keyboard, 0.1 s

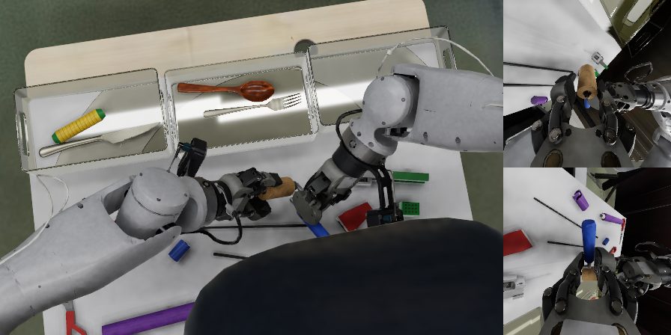R 93 1002 82, -50 61 -62, -66 -73 -18, 18. L 28 1005 124, 68 70 21, 45 -62 64, 36. Camera 1117, 0 99 16, 100 0 0

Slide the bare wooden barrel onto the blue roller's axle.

R> x18 L> d2 f2 w1 x36
